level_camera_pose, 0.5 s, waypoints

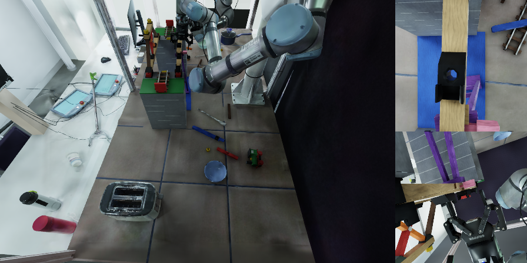R -69 556 1292, -25 -3 -97, 93 -28 -24, 44. L -103 629 1118, -9 100 0, 100 9 3, 84. Camera 1019, 1 82 57, 100 -1 0
R483639573475497403593472476044 L474657530491600500600509503084

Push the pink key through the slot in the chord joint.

L474660530491600499600509503084
